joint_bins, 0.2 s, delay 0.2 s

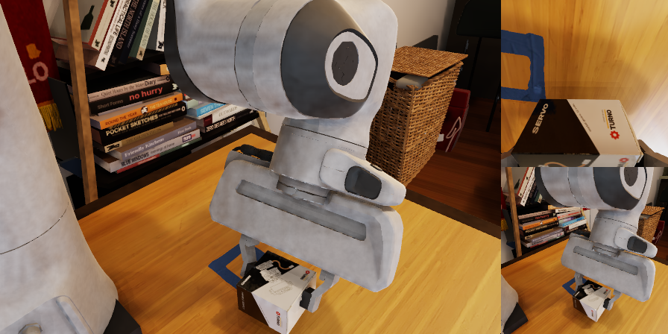R joints -16 10 -17 -164 -35 145 35, 180 -168 52, -53 -11 -84, 18 -98 1, 57. Camera -33 -352 374, 58 61 -54, 71 -71 -3

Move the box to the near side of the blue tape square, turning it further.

123 124 127 119 142 132 135 176
